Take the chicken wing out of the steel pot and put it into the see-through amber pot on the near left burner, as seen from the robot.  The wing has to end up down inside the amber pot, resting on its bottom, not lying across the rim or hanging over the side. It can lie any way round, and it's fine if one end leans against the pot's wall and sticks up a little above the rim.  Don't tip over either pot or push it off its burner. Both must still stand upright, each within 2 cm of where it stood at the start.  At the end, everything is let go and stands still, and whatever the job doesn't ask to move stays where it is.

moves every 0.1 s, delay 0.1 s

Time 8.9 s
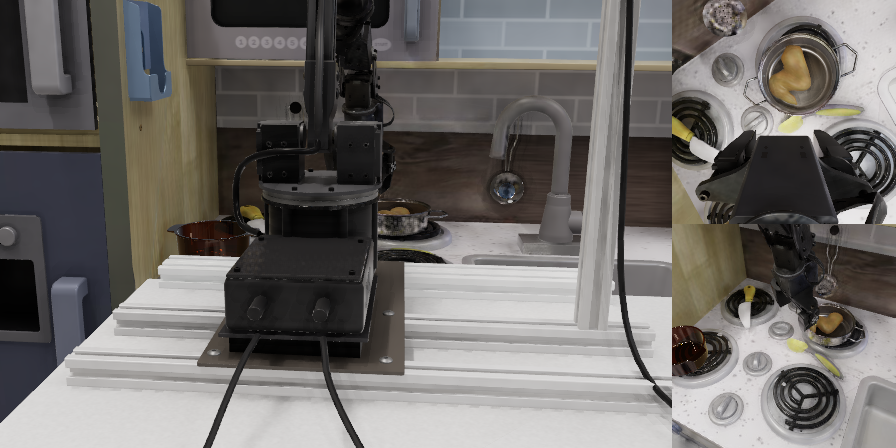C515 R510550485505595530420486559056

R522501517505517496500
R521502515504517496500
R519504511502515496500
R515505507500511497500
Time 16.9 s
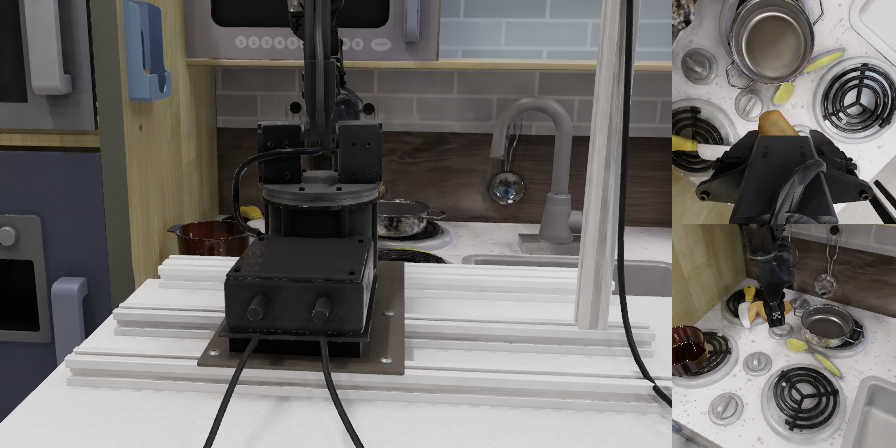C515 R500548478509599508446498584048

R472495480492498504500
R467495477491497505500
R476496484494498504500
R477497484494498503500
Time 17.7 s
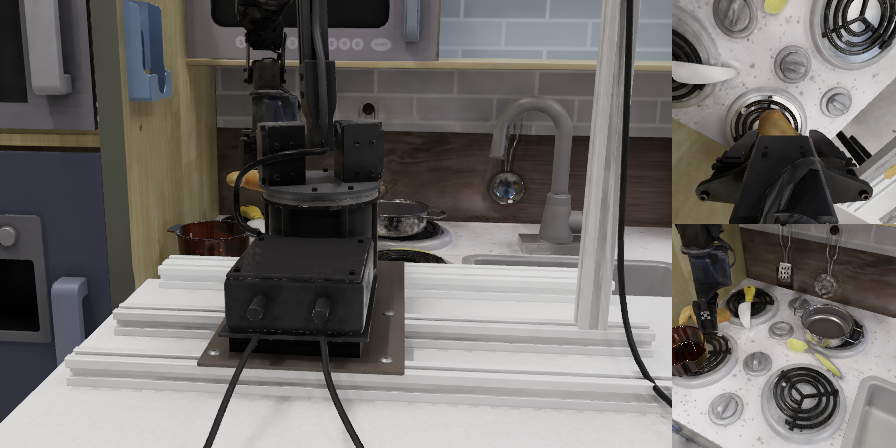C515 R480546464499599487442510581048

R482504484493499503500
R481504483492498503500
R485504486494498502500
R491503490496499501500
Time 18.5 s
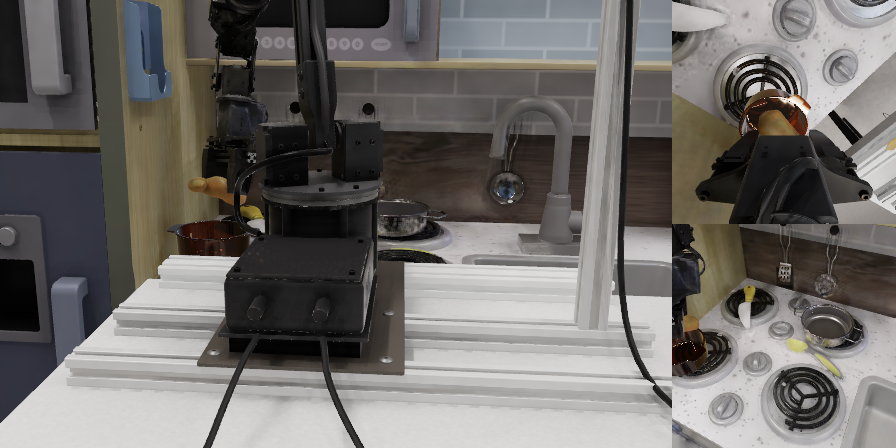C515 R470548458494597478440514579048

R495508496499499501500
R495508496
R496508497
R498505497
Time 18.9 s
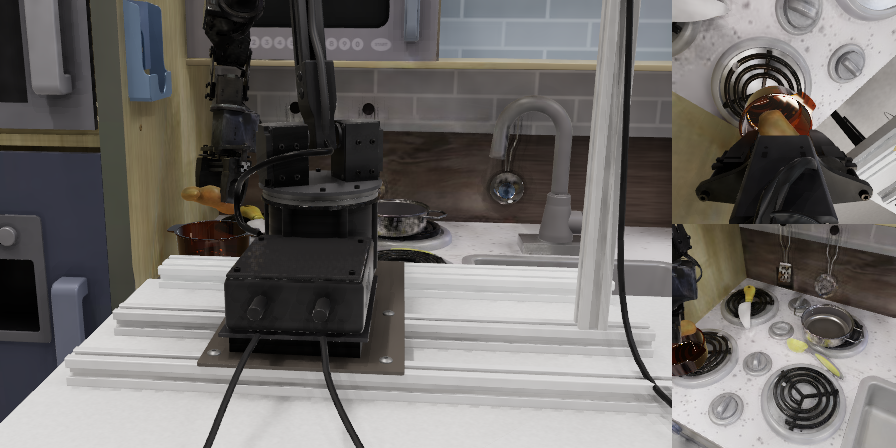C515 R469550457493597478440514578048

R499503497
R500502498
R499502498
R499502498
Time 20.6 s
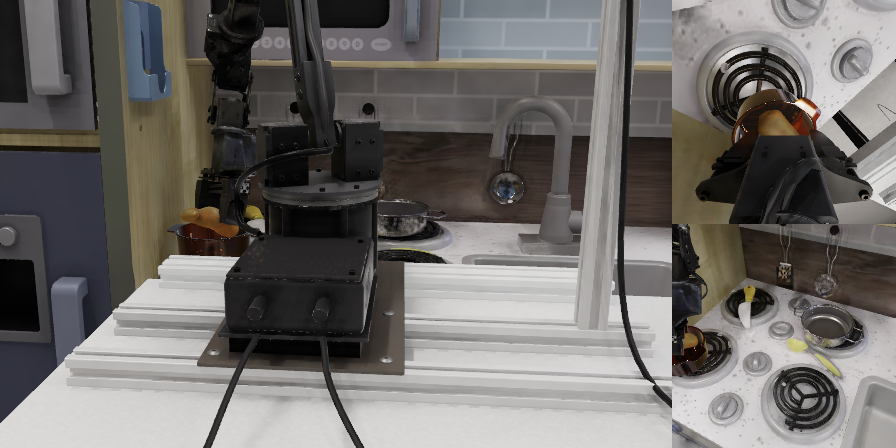C515 R468556456492595471440519578048

R502504501
R503506500
R503506499499501500500
R503504499
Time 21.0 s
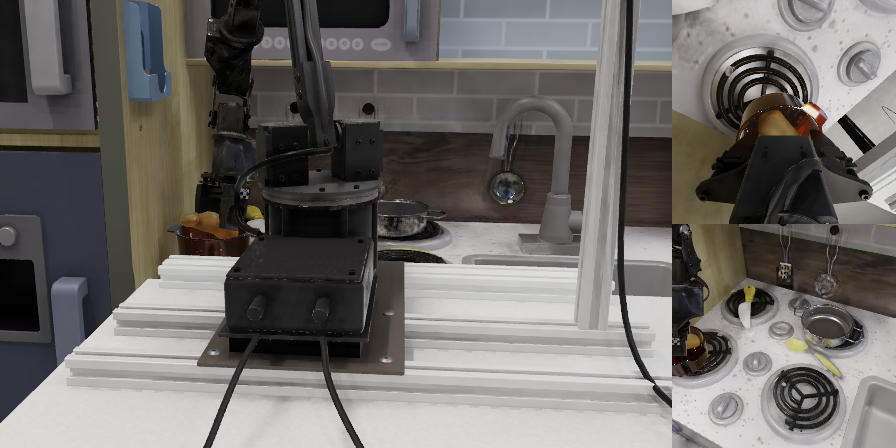C515 R468558457492596472440517578048

R503502500
R502500501
R502500501
R502500501
R502500501
R502500501
R502500502
R502500501
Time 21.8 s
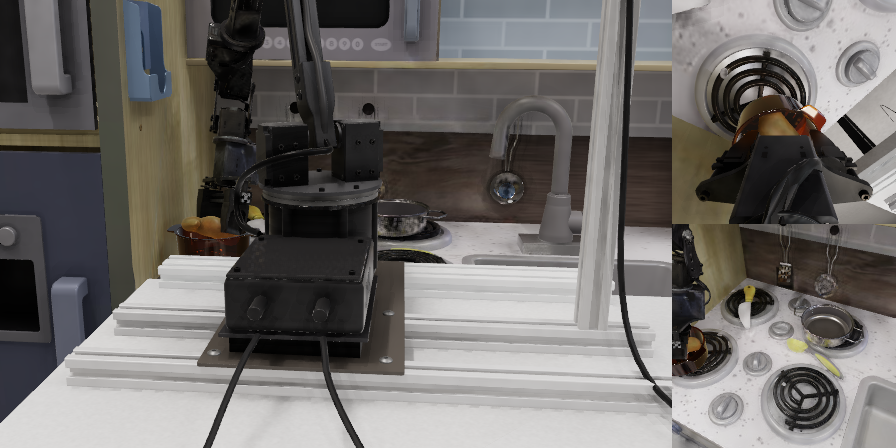C515 R469558456492595471440518578048

hold
hold
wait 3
R500500500500500500514
hold
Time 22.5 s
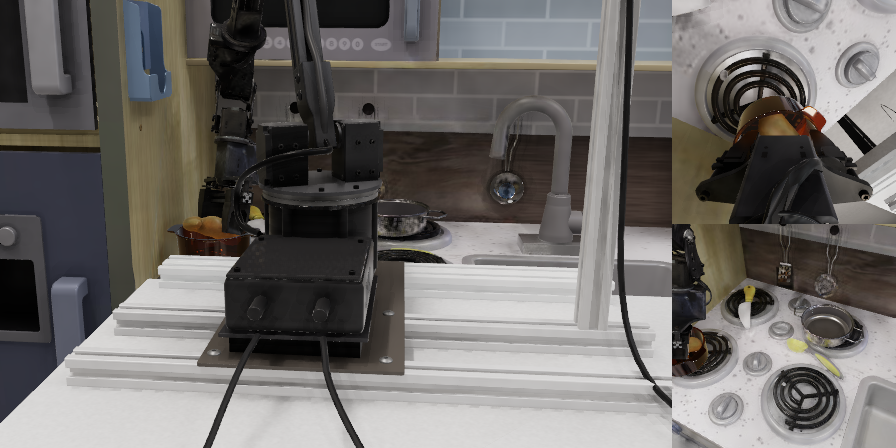C515 R469558456492595471441518578049

hold
hold
hold
hold
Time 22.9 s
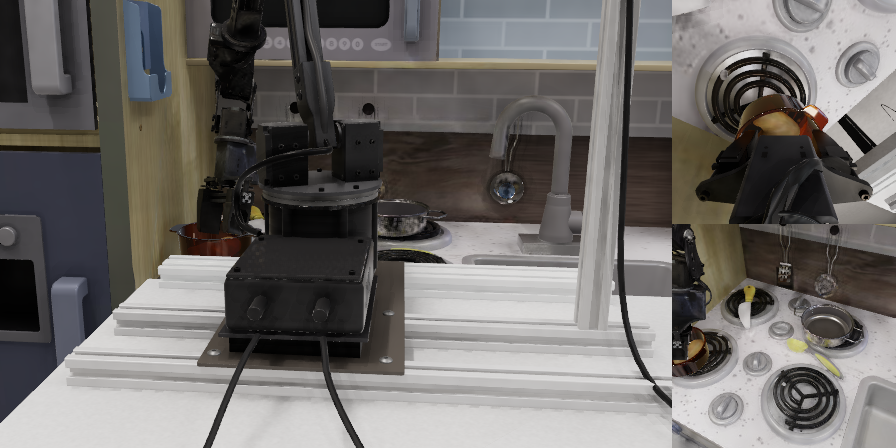C515 R469558456491595471441518578053

R501491503
R502483505501499499500
R502476504
R503472503
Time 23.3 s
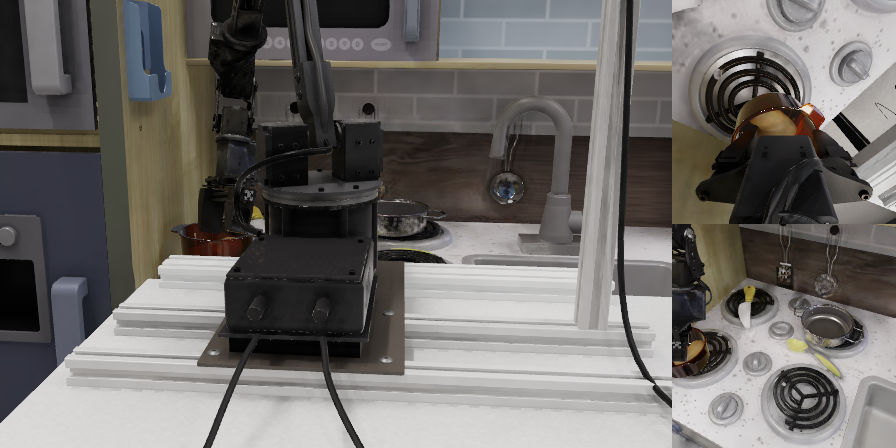C515 R470557455493595469440521577054

R507466496
R510463489500501500500
R507475493
R503491498
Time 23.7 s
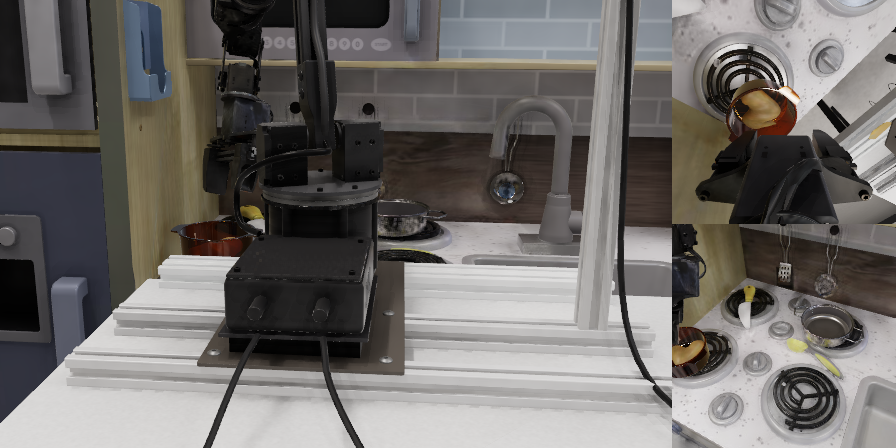C515 R472545454492595469440520577054

R501497499
R501497499
R501497500
R501497500
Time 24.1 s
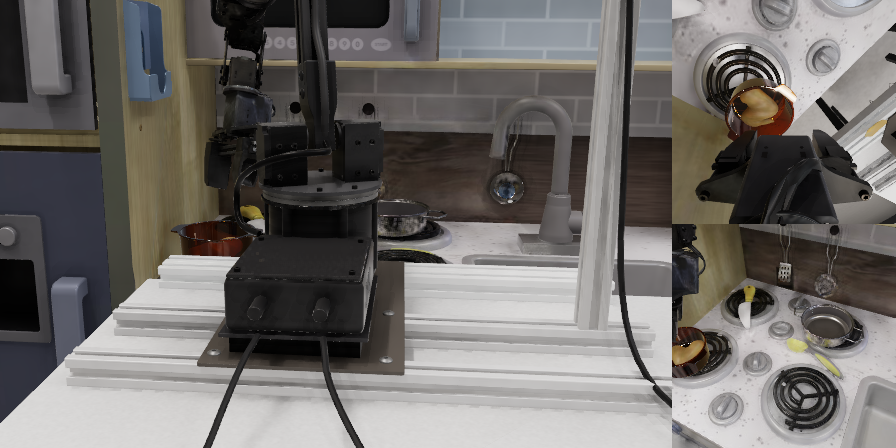C515 R472544454492595469440520577054

R501497499
R501497499
R501497500
R501497500
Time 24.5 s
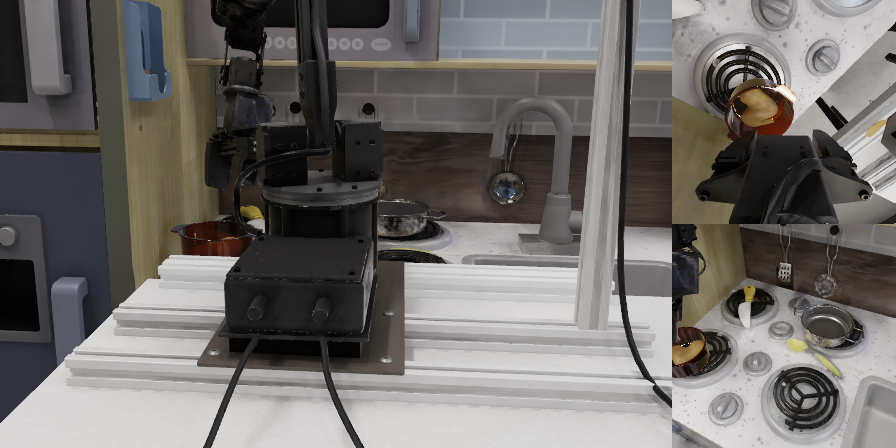C515 R472544454492595469440520577054

R501497500
R501497499
R501497500
R501497500
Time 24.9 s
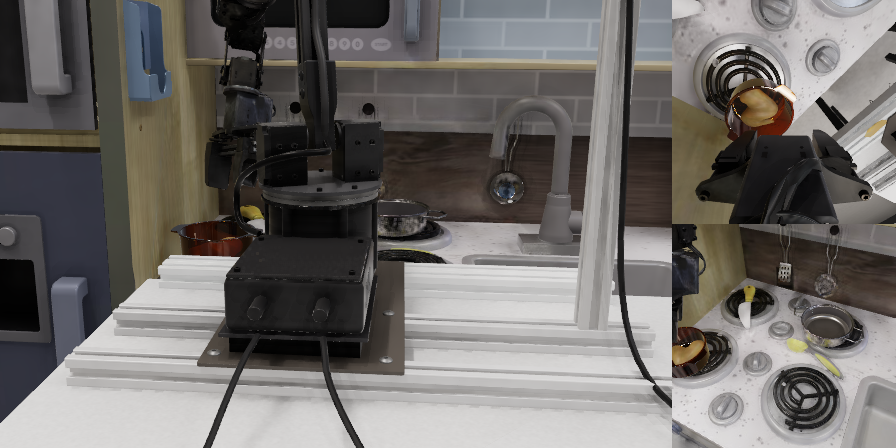C515 R472544454492595469440520577054

R501497500
R501497499
R501497500
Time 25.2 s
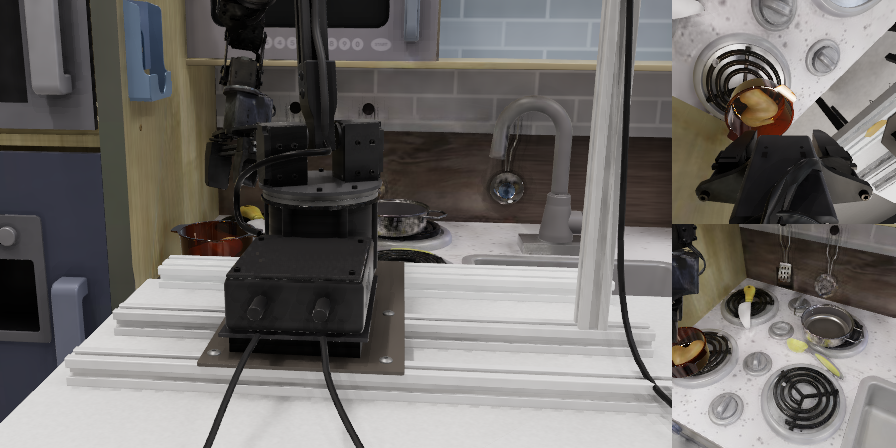C515 R472544454492595469440520577054

R501497500
R501497500
R501497499
R501497500
R501497500
R501497500
done
